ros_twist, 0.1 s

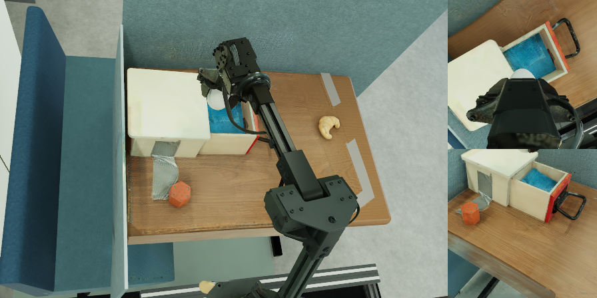R 396 54 167, 12 -10 -99, -48 -88 3, 43. Camera -6 251 788, 41 -27 -87, -10 -96 25

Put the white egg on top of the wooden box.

twist: {linear: {x: 0.117, y: 0.192, z: -0.043}, angular: {x: 0.07, y: -0.19, z: 0.02}}
gripper: {position: 0.036}
